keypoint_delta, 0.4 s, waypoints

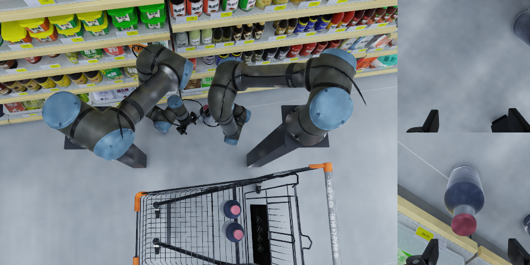R 82 1698 558, -26 94 23, -67 0 -75, 79. L -35 1670 419, 25 94 -22, 66 0 75, 79. Camera 474, 1 97 23, 100 -1 0

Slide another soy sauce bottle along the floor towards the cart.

R487571523 L500500500498500496503500503
